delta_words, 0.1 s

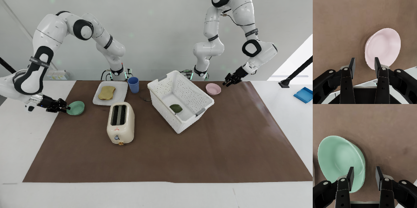R -632 752 491, 44 89 15, -85 46 -27, 42. L 553 708 705, -45 89 -3, -89 -45 -5, 41. Camera 790, 1 81 59, 100 -1 0

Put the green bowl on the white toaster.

R right 3 down 2 tipaway 0 close 40 L right 0 close 1
